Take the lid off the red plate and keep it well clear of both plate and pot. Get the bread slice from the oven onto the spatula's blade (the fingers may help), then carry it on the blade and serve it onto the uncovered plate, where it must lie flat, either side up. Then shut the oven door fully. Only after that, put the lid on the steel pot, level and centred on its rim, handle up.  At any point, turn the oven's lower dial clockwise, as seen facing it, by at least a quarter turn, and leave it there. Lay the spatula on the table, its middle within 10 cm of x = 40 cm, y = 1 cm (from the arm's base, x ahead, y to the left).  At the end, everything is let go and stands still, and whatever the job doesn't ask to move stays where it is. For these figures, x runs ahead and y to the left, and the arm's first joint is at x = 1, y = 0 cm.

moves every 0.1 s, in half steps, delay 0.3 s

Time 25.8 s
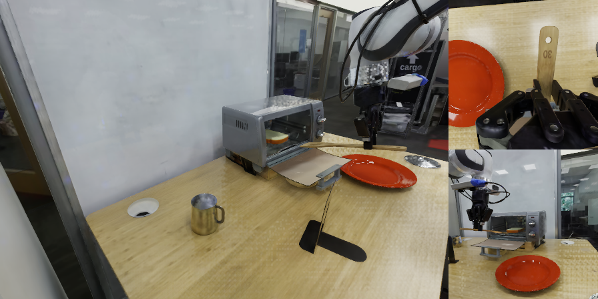C524 R605568395516596479421500439023e642453311

R462522545
R464524540
R467528535
R470530529
R470528529
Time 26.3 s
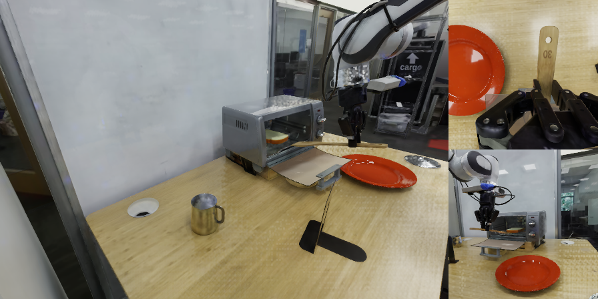C524 R599570403517596478421500439023e637457319

R470524529
R468518534
R468514534
R466508533
R466506533
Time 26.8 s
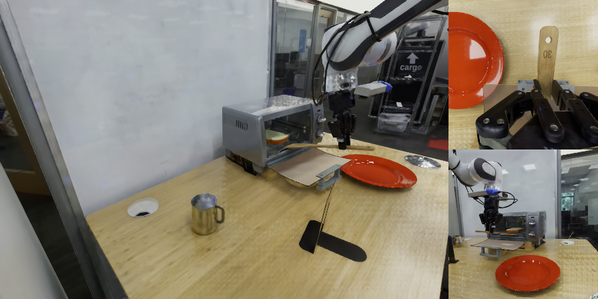C524 R595575409517596478421500439023e634462325

R466496533
R466488533
R466482533
R466478533
R464482535
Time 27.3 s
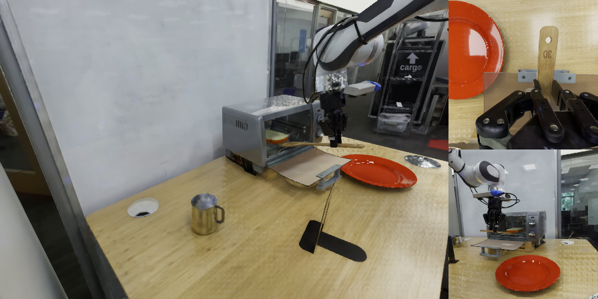C524 R591575414517596478421500439023e631466330

R463488536
R461498540
R459504542
R459512542
R457516541
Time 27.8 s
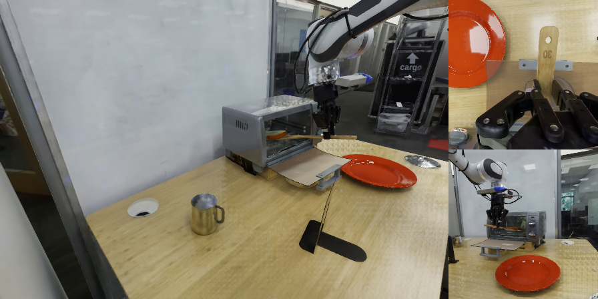C524 R587570420517596478421500439023e629470333

R457518541
R457520541
R457522541
R458522540
R460524539501498501490
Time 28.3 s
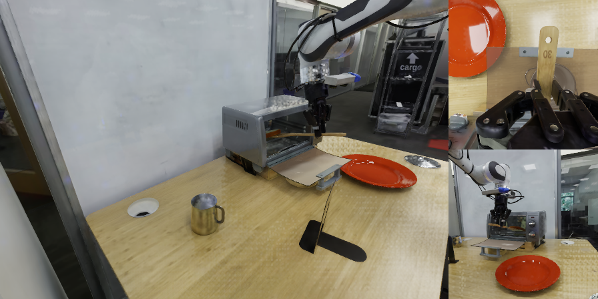C524 R582571426517596477421500439023e626477339

R460526536
R463526530503498503490
R466524528
R467522526504498504490
R469522525
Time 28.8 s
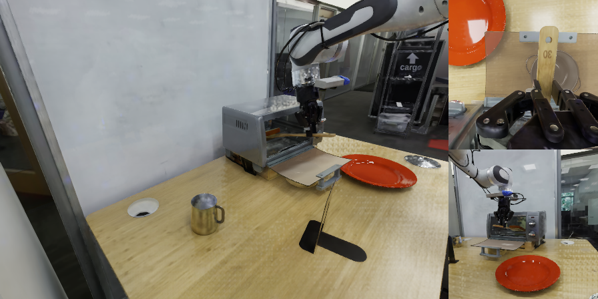C524 R577574432517596478421500439023e622486344

R473518518
R477514513
R480510507
R481508506
R484506503
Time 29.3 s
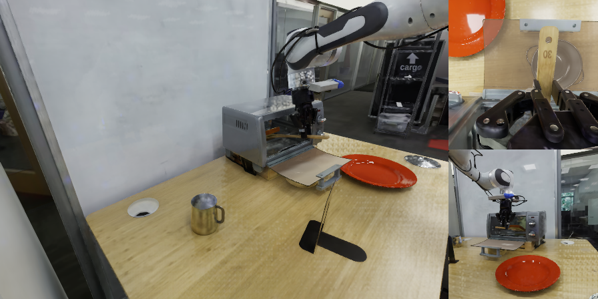C524 R574576436516597480421500439023e621491346

R490504501
R496502498
hold
hold
R504498499
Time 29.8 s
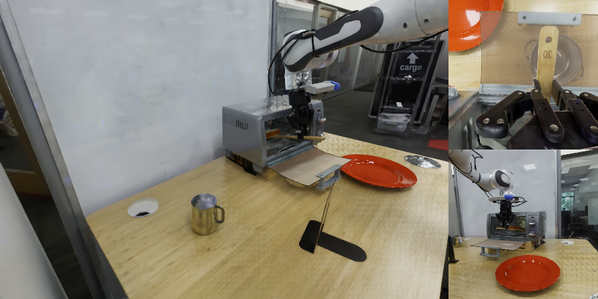C524 R572578437516597481421500438023e620493347

R504498499
R504500499
hold
hold
hold
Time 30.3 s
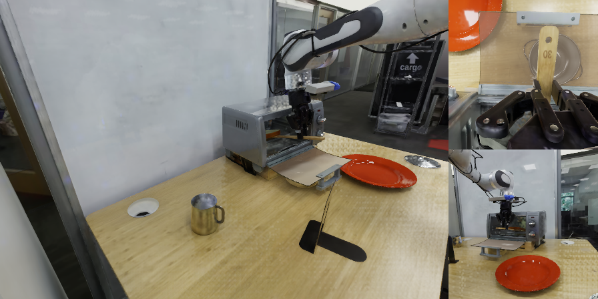C524 R572578437515597480421500439023e620493347

R506496492503500503490
R511490485507500505490
R517498477515500511490
R523506469520498517490
R529512458523498520490
R537514445523498520490
R545514433522498518490
R550512424522498518490
R561504406518496514490
